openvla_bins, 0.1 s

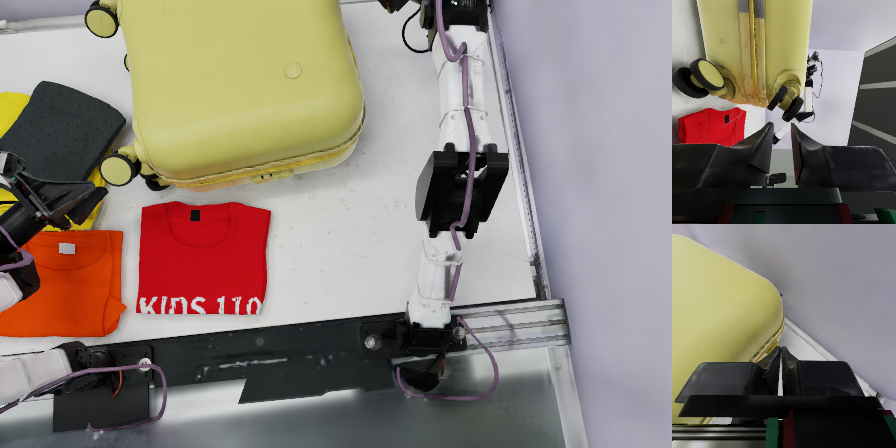R 57 -425 756, -70 -56 45, 67 -73 14, 0. L -413 -62 735, 70 -70 17, -1 -25 -97, 29. Camera 885, 0 -20 -98

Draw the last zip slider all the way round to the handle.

120 129 120 129 128 131 0 125 125 135 129 127 126 0
